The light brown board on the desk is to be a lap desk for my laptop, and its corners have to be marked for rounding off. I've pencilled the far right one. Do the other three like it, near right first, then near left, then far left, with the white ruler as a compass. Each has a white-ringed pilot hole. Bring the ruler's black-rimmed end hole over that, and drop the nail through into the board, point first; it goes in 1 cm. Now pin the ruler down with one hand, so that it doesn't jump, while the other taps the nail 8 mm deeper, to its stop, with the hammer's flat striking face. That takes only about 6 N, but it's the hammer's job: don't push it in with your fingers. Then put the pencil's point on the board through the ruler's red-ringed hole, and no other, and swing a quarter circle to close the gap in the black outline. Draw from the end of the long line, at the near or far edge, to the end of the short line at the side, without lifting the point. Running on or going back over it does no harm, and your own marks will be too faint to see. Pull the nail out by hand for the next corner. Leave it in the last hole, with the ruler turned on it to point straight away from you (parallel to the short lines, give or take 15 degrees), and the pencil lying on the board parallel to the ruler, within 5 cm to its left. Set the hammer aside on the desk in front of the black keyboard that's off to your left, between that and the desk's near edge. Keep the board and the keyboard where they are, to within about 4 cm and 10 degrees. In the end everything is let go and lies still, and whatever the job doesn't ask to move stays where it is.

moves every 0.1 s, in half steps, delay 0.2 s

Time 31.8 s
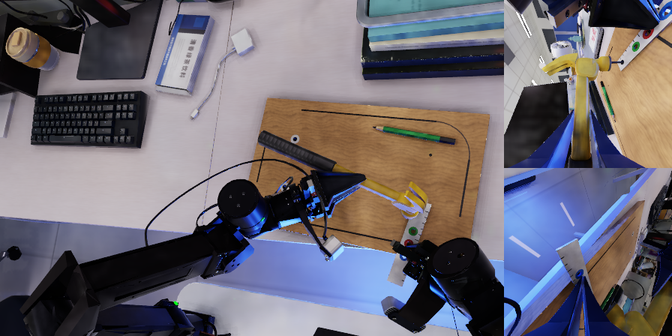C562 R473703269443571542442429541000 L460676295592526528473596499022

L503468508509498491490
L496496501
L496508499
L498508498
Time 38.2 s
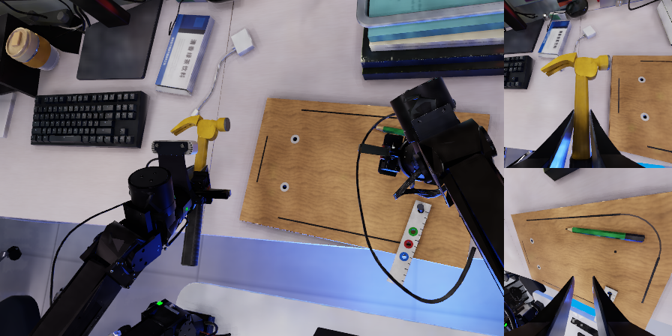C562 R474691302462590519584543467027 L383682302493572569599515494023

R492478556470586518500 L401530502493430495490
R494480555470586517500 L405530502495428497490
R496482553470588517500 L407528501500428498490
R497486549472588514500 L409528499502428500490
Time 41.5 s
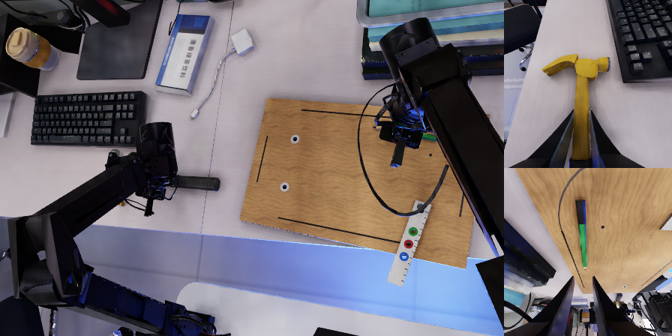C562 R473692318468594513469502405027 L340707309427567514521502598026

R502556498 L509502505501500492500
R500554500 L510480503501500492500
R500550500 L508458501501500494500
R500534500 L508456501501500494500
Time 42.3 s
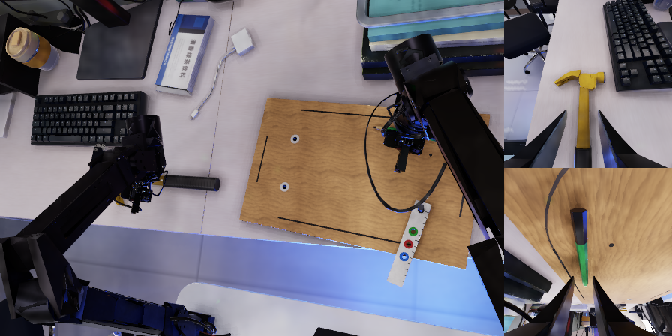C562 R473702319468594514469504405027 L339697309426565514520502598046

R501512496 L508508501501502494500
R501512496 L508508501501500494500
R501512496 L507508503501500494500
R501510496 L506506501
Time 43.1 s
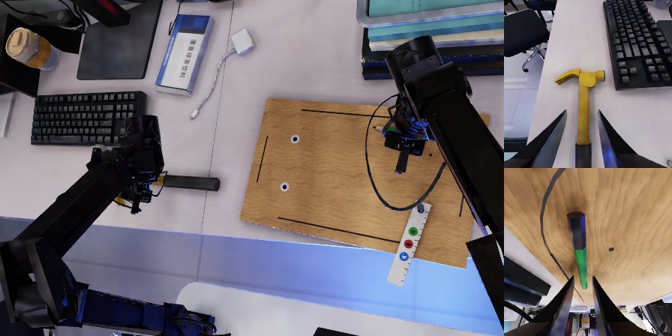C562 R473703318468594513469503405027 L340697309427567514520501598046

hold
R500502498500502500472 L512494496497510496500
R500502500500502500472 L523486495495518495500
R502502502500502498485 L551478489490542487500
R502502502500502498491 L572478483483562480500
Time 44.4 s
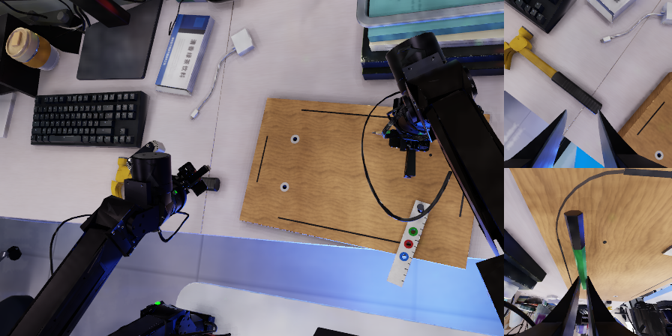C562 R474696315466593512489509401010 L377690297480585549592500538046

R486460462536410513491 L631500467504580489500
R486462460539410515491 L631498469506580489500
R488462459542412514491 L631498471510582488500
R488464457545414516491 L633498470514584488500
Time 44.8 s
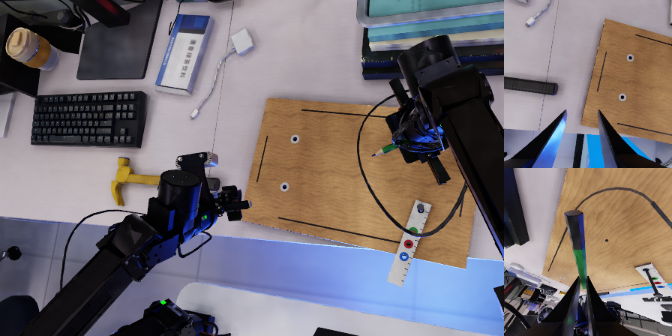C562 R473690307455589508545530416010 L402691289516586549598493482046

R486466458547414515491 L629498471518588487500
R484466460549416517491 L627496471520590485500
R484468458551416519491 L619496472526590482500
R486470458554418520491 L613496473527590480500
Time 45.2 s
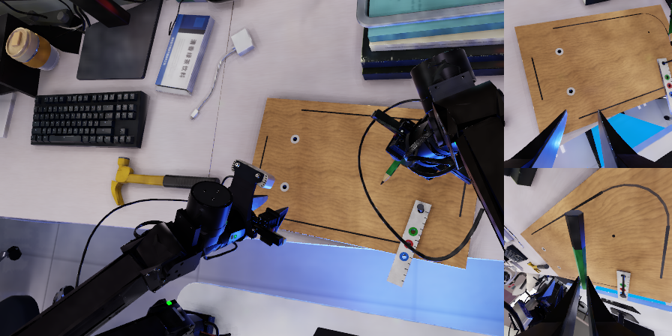C562 R473687298447585504576550458010 L423692283546580539574490434046

R485472456556420520491 L600496477529588480500
R483474456558420522491 L590494479531584477500
R484474458560422524491 L569490486527564480500
R484476458560422524491 L551490490522546483500
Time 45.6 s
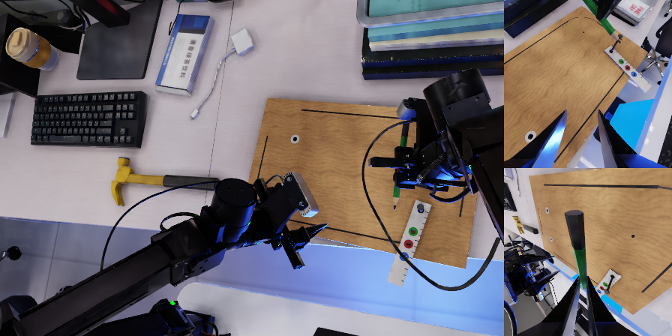C562 R473685290439579501579560513010 L440695280569571517529495404046

R484478460562426523491 L532490495512524488500
R484480460564426525491 L518488497507512493500
R484482462567428527491 L510488501503506493500
R484482462569430526491 L508490499503504495500
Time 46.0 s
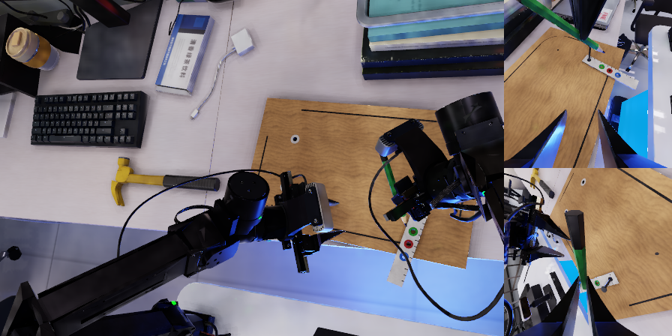C562 R473685282432573498555553564010 L445695280575566510512501401046

R485486464569432528491 L506492499501504496500
R485486466571432528491 L506492499503504495500
R486500462563442527491 L506492501
R485510456556450524491 L504494501
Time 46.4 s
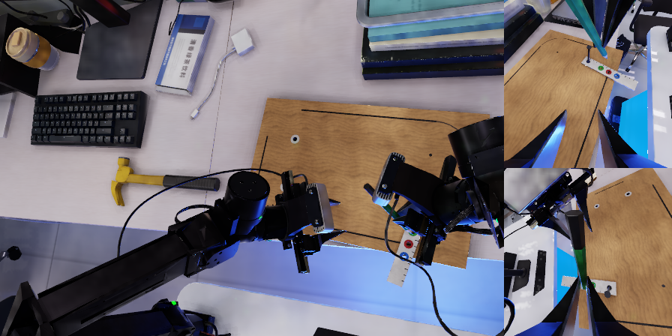C562 R473686275425566495516525595010 L446694280575565509510502401046

R485514466537468519491
R487512478523480517491
R486498490510490515491
R487488494506494513491
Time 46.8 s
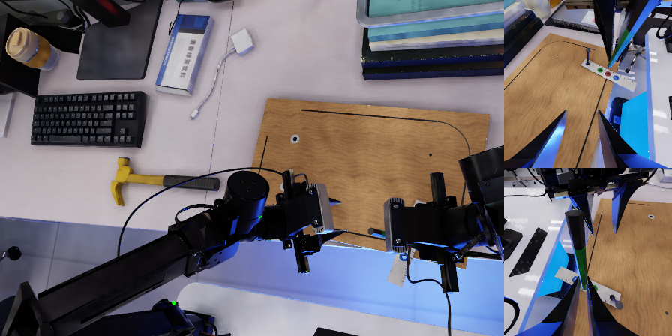C562 R473692269422563494495502600010 L446694280576564509509503400046

R487484496502496512491
R489484496501496510491
R489484496499496508491
R489484496499496508491
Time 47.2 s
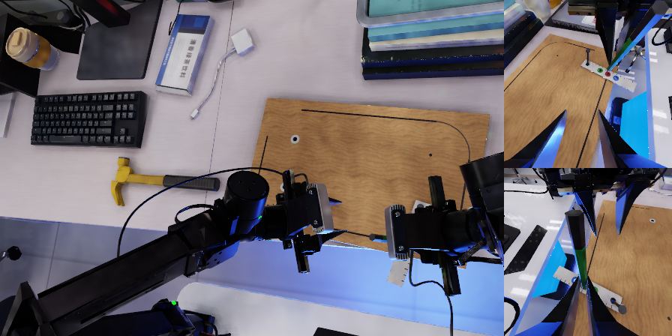C562 R472693269421561495493500600010 L446694280576564509509503400046

R492486497501498508491
R496490499
R498494498
hold
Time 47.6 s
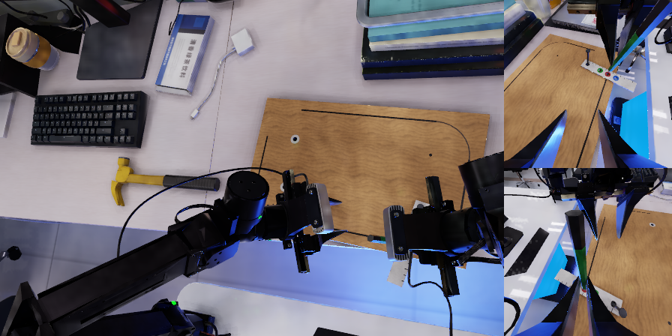C562 R471691269419559494492499600010 L446694280576564509509503400046

hold
hold
R500506502
R498510502
R500514502
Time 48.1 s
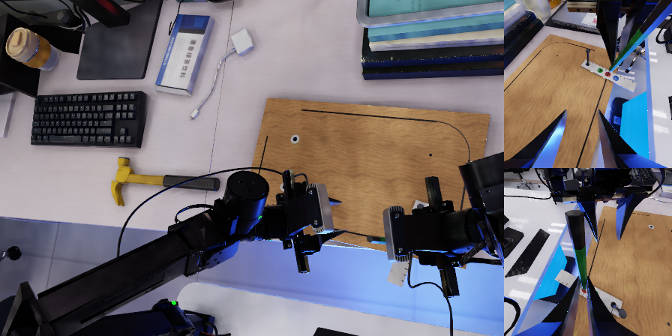C562 R471691269419558494492499600010 L446694280576564509509503400046

R500516502
R500514502
R500514502
R500508500
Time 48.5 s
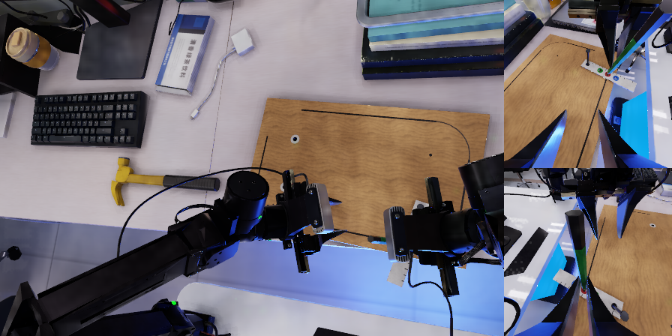C562 R471693269419558494492499600010 L446694280576564509509503400046

R500506500
R502506500
R502506500
R502506500
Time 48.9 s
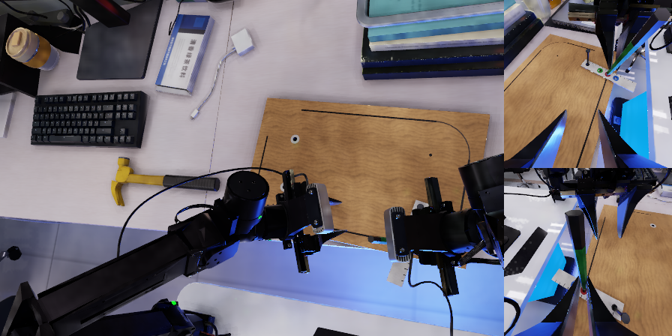C562 R471693269418557494492498600010 L446694280576564509509503400046

R502506500
R502506500
R502506500
R502506500
R502506500
R502504500
R508504497
R513504494
R523504491
R529506490
R533506491
R533506493
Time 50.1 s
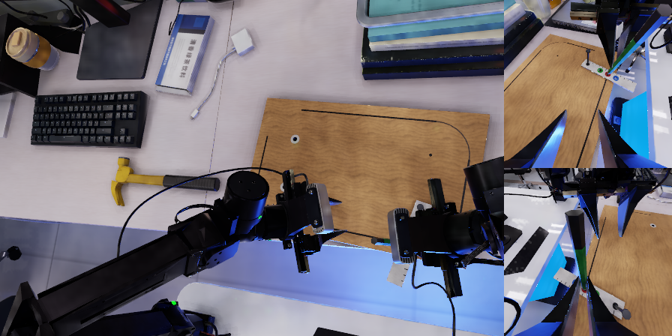C562 R473693268418557494492499600010 L446694280576564509509503400046

R534506497
R535506501499500494490
R533506503499500494490
R533506505501500494490
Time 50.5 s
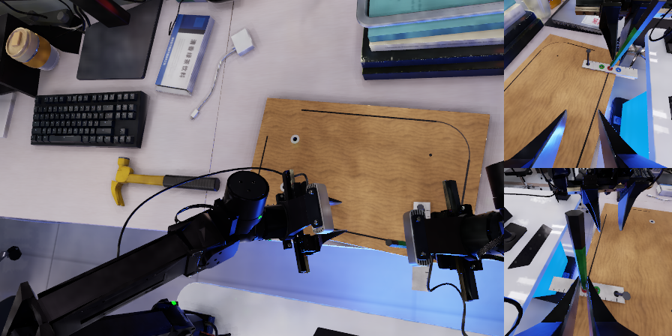C562 R478693268417556494492500600010 L446694280576564509509503400046

R531506508501498494490
R532506511501498494490
R532506513503498493490
R531506516503500493490
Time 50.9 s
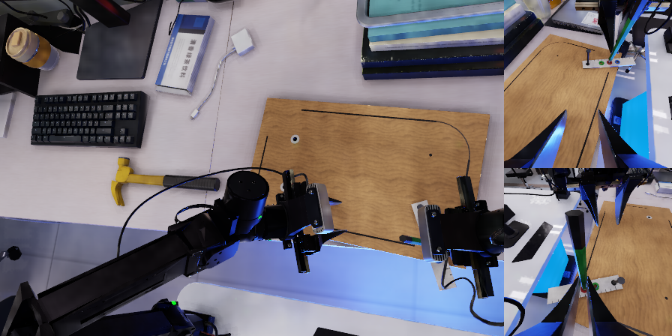C562 R482693269417556493492501600010 L446694280576564509509503400046

R529506518503500493490
R529506518503498493490
R527506520505498493490
R526506523505498493490
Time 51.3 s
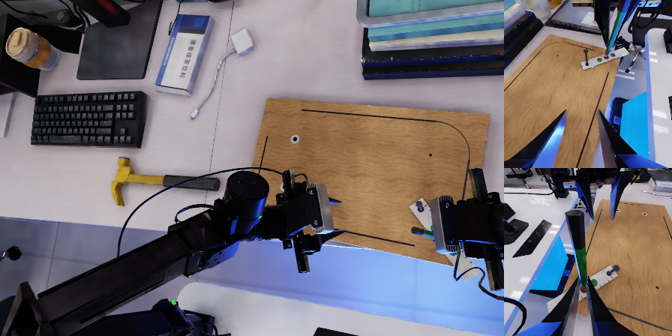C562 R486693272417556493492501600010 L446694280576564509509503400046

R524506525505498493490
R522506527505498493490
R520504527505498493490
R518506530505498493491
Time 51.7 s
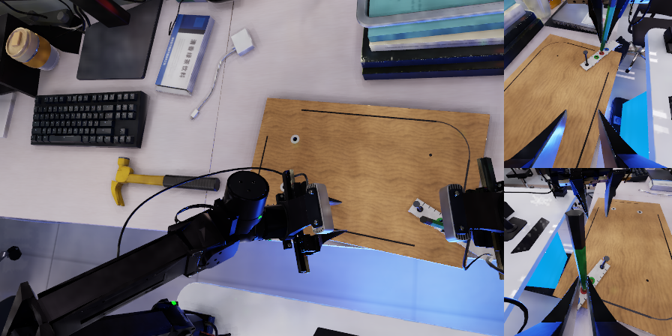C562 R489693276417556493492501600010 L446694280576564509509503400046

R515504530505498493491
R513504531505498495491
R511504531507498495491
R508504527507498495491
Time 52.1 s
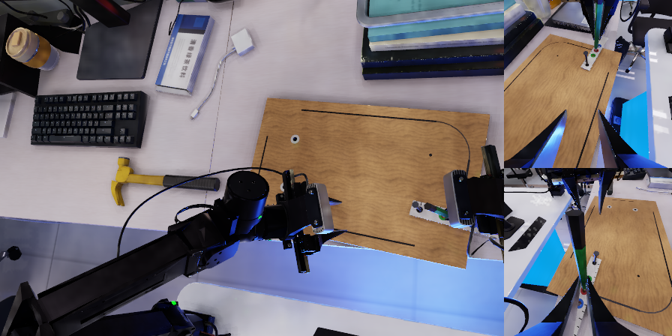C562 R491694280418557492492503600010 L446694280576564509509503400046

R507504519507498495491
R508504513508498497491
R507504509506498497491
R505504507508498497491
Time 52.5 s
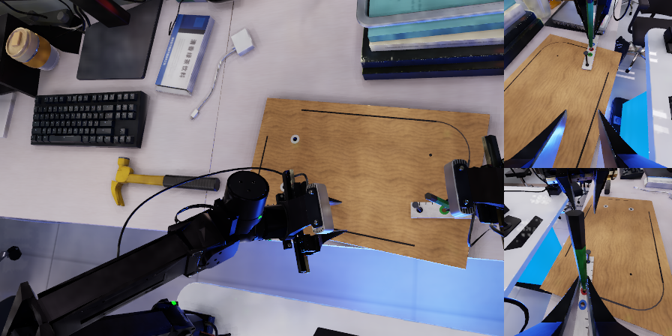C562 R491694282418557492492502600010 L446694280576564509509503400046

R505504507507498495491
R505504507507498495491
R507504509507500495491
R507504509507500495491
R505506507505498495491
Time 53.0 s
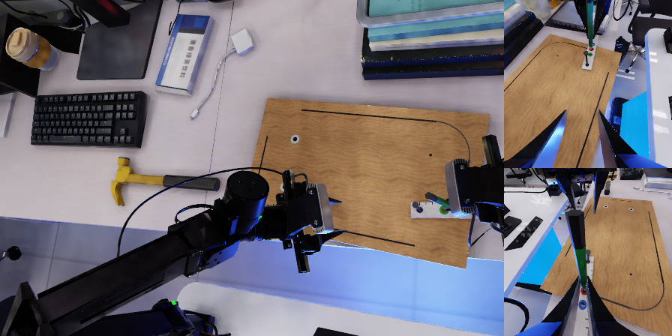C562 R491694283418556492492502600010 L446694280576564509509503400046

R505506503
R504504501
R504504499
R504504499
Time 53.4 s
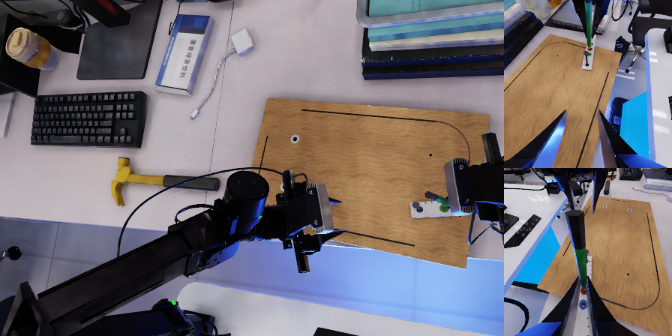C562 R491694283418557493492500600010 L446694280576564509509503400046

R502502500 L485496494
R500500500 L472490488
R498490500 L437494471
R494482499 L409500459
R486464500501496496491 L396510451
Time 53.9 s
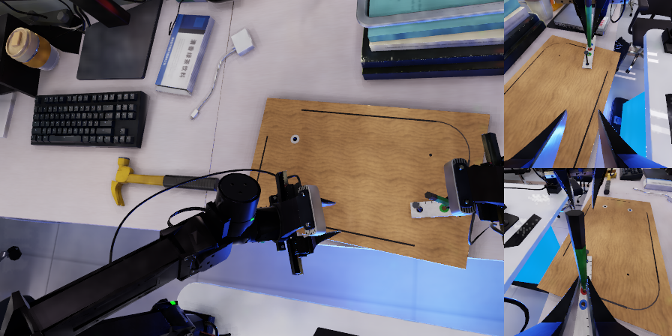C562 R491694283419558493491499600010 L441692278577563510510504401046

R474448500502494498491 L395516449
R460444502511478490491 L421518457497504505500
R452452501517464479491 L444516466496504503500
R442466504526450470491 L473510480
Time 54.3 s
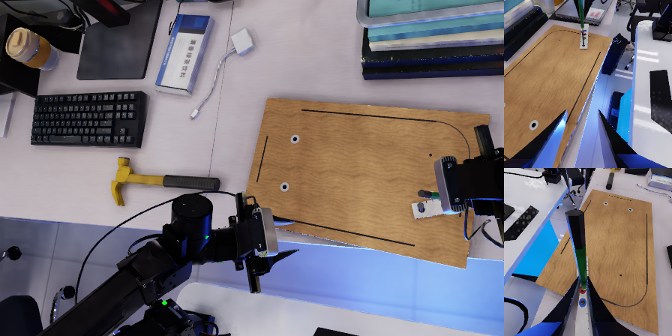C562 R489689286426567492483493598010 L422693270577563511511504401046

R436478505529444465491 L490506485
R428492506531442463491 L499504492
R425498509533442463491 L499504494
R423504511535442465490 L499504494
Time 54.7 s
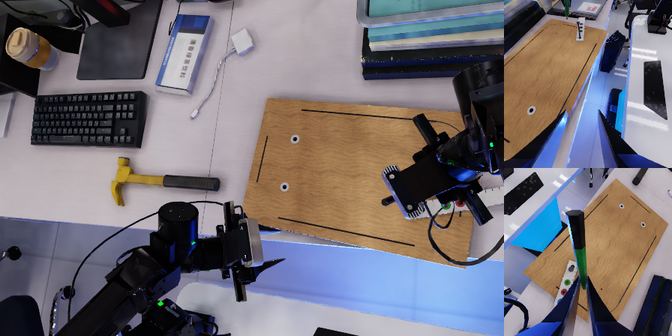C562 R479686291450586488447481583010 L419693269577563511510504401046

R421510516535440465490 L499504494
R420516518537440466490 L499504496
R418520518539440466490
R422524518543440465490
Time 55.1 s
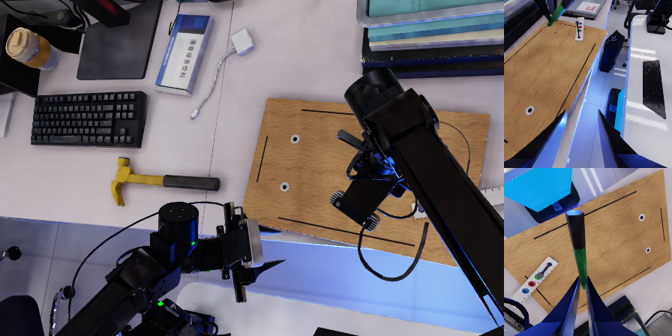C562 R464688296479598499415482550010 L419694268577563510510503401046

R424526519546442467490
R432536520540448472490
R436544519535456477490
R455550511520472485490
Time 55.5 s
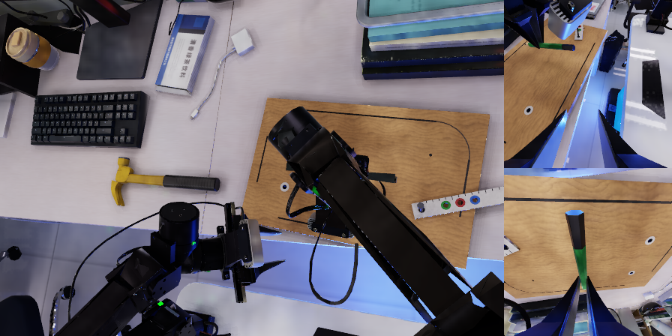C562 R450694301497597525401494511010 L419694268577564509510503401046

R468548505507484493490
R481530497500492500490
R491516491
R495504491494498503491
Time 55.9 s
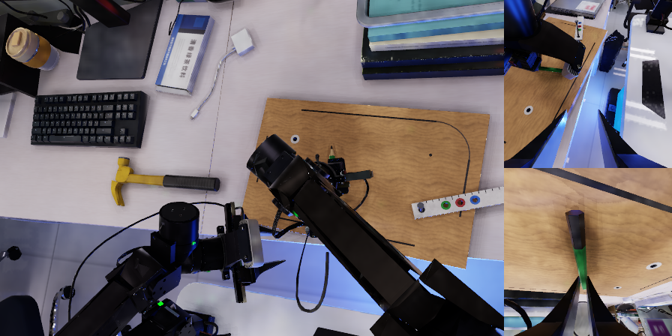C562 R444703304502593536400502498010 L419694268577564509510503401046

R497500490494498503491
R497500490494498503491
R496502488494500503491
R496502488494500503491
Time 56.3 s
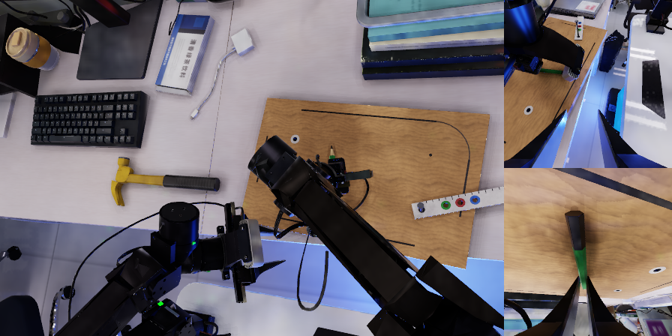C562 R444703305501593537400502497010 L419694268577564509510503401046

R497502490494500503491
R499502490494500503491
R499500492
R499500492
R499502492
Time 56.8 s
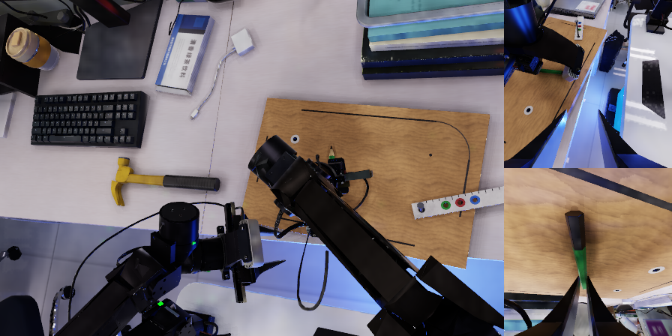C562 R443703304501593536400502498010 L419694268577564509510503401046

R499502494
R499500494
R499500496
hold
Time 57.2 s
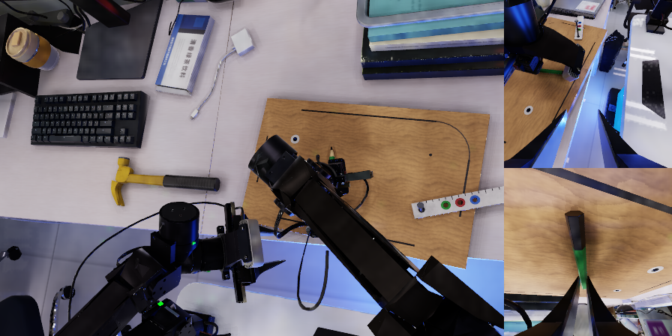C562 R443703304500594535400501498010 L419694268577564509510503401046

hold
hold
R500502498500500500518
R500502498500500500518
R500494500500500500514
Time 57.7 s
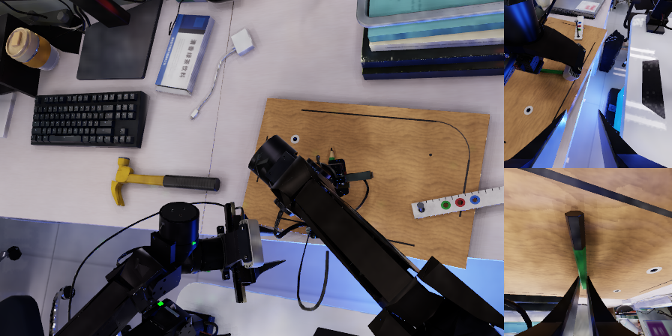C562 R443703303500594534400501498013 L419694268577564509510503401046

R505490505
R511468504502508502500
R509444509507516509500
R520432509509536523500
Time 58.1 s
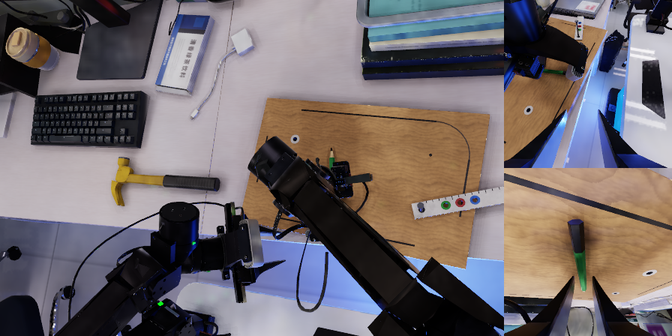C562 R443703301500595531400501497026 L419694268577564509510503401046

R527432508511554533500
R535448507510564541500
R533458505511568545500
R533466503509568547500
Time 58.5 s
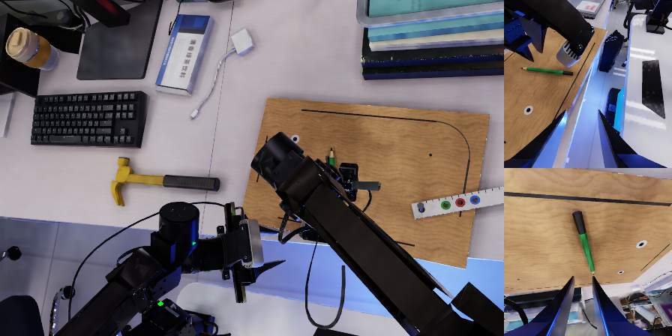C562 R450692300494594535404485525026 L419694268577564509510503401046

R533468503509570549500
R532474499508568551500
R532476499506568554500
R532480499506566554500
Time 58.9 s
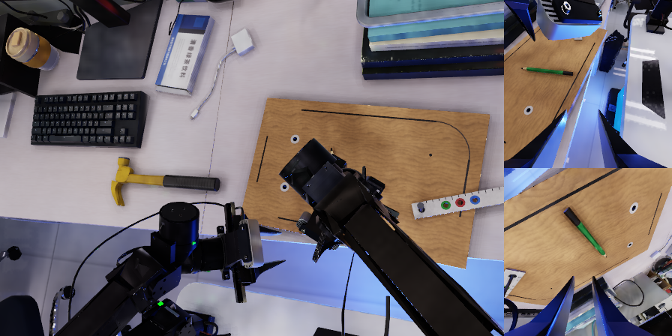C562 R458688297485590541430461560026 L419694268577564509510503401046

R532484497504566554500
R532488495502564556500
R529490494502564558500
R529492494503562560500
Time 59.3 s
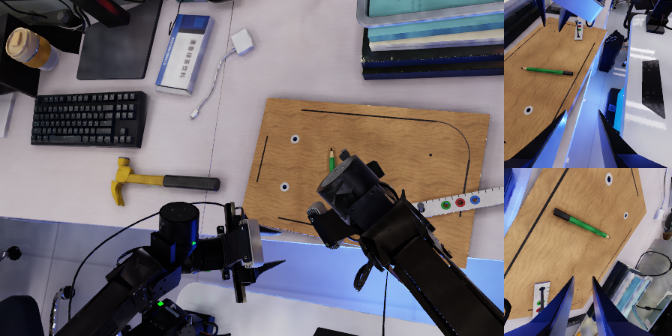C562 R466689292476585547473448581026 L419694268577564509510503401046

R529494494501562561500
R529496492499560563500
R529498490499558563500
R527500490499558565500
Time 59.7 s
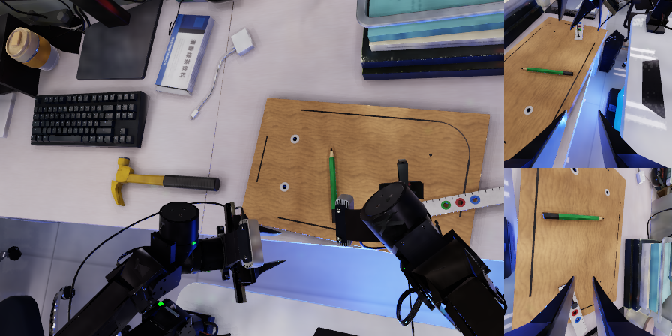C562 R473691287468577554523450584026 L419694268577564509510503401046

R527500490497556565500
R525504490498554567500
R527510490496552567500
R526522496490546556500
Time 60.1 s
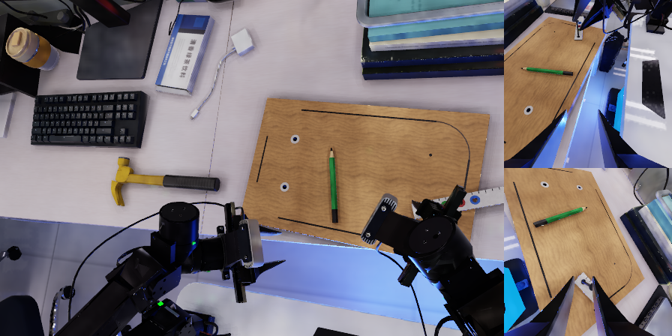C562 R478694282458565564564471571027 L419694268577564509510503401046

R524536499484540545500
R513540506486528526500
R508542511487518510500
R509542507486510498500
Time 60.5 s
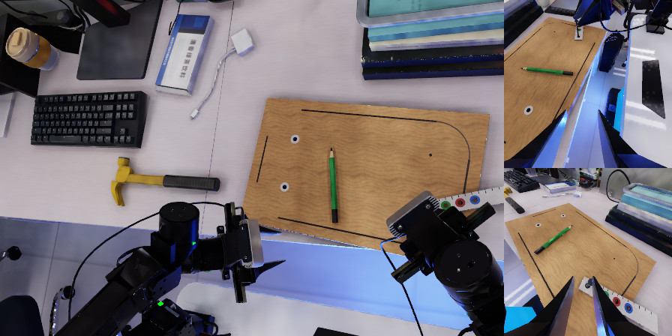C562 R478693283452549573583497556027 L419694268577564509510503401046

R512542500485508494500
R502496516504506501500
R499482518510504503500
R501480518510504503500
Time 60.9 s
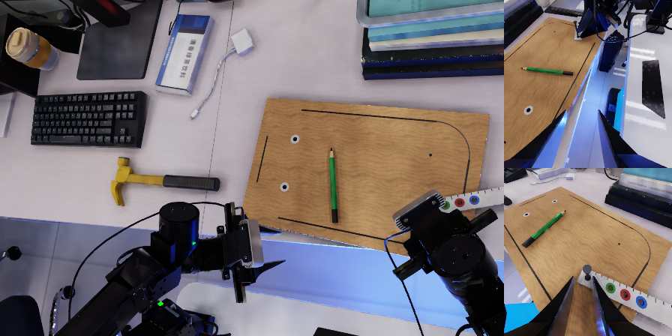C562 R479702282456559568584501553027 L419694268577564509510503401046

R500484516508504501500
R500484516508504501500
R500484516508504501500
R502488512506504501500
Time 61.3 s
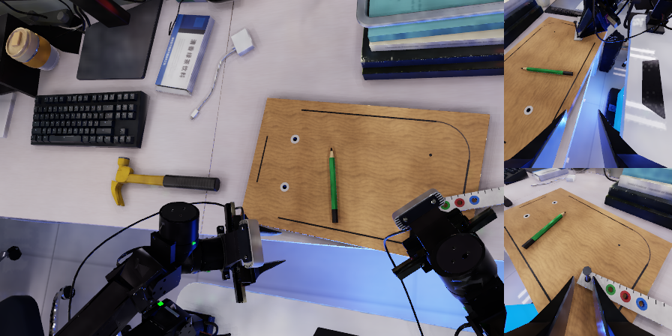C562 R479701282456558569585501553027 L419694268577564509510503401046

R501492508
R501496504
R498496502
hold
